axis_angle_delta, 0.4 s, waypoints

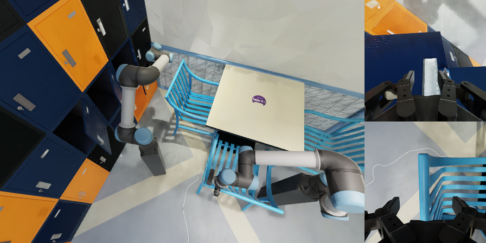R -180 52 127, 0 0 -100, 99 -10 0, 85. L 678 868 104, -27 45 -85, -85 -52 0, 40. Camera -404 227 1270, 48 12 -87, 25 -97 0

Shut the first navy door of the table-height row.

right rotation: 0.04 -0.97 -0.24 0.1; gripper: 8.5
left position: 6.8 6.3 -0.4; rotation: 0.06 0.07 -1.00 11.4; gripper: 4.0
